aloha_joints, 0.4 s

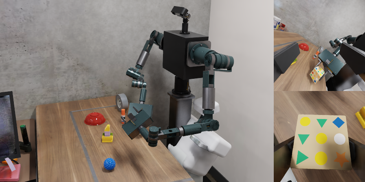R joints -59 101 27 -77 17 68 13, 376 143 66, 32 44 -84, 80 -60 -1, 56. L joints -100 -70 94 -81 -119 83 56, 480 272 236, 10 -99 14, -82 -1 57, 80. Camera 944 1675 914, -32 -88 -34, -94 34 0
[-1.741, -1.214, 1.643, -1.408, -2.073, 1.456, 0.981, 1.00, -1.023, 1.761, 0.463, -1.340, 0.290, 1.180, 0.235, 0.70]

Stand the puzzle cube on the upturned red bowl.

[-1.741, -1.214, 1.643, -1.408, -2.073, 1.456, 0.981, 0.99, -1.001, 1.559, 0.557, -1.525, 0.330, 1.258, 0.301, 0.19]
